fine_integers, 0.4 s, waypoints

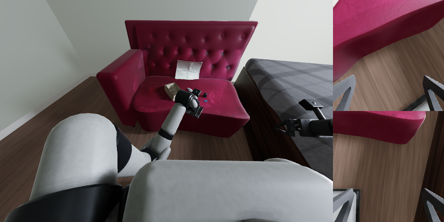R 328 -484 255, 54 0 -84, 0 -100 0, 89. L 507 -88 185, 50 -35 -79, -57 -82 0, 89. Base. Camera 65 62 634, 69 1 -72, 2 -100 0
32808,-48421,25527,-30115,49,-8828,8924,50712,-8797,18503,26722,-8305,9153,8892,0,0,0

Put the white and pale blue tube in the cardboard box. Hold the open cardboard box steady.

32790,-48384,25516,-30141,128,-8913,8924,50742,-8701,18464,26764,-8273,9122,8892,1945,-336,118
